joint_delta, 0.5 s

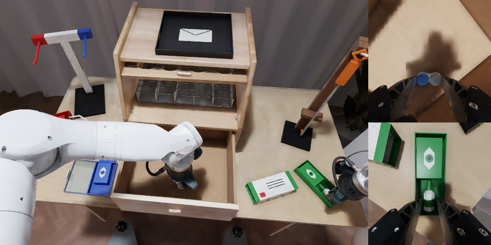R joints 18 -17 -62 -71 59 25 39, 352 -529 21, 10 7 -99, 58 -81 0, 31. L joints 5 -73 21 -91 -139 54 48, 362 -8 64, -1 0 -100, -73 -68 1, 53. Camera 83 -40 821, 56 3 -83, 5 -100 0

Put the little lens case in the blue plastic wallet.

R500500500500500500500499 L454495525486475492486492
